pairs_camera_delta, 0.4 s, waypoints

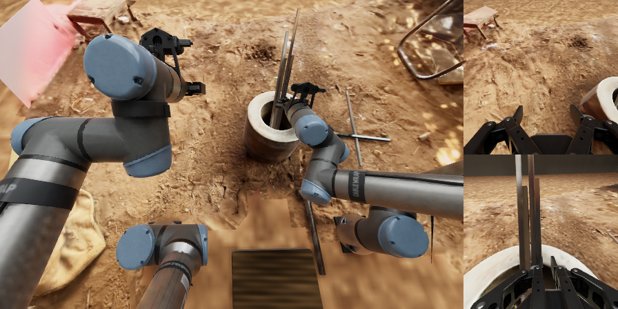R 245 -235 685, 9 -56 82, 99 11 -3, 18. L -151 -196 497, -3 -28 96, 100 -2 3, 87. Camera 749, 1 -40 -91

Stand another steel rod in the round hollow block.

R: position x=+23 y=+5 z=-43 rotation rx=-3.3 ry=-2.2 rz=-5.3 grip=+1 | L: position x=+0 y=+0 z=+0 rotation rx=+0.1 ry=+0.0 rz=+0.0 grip=+1
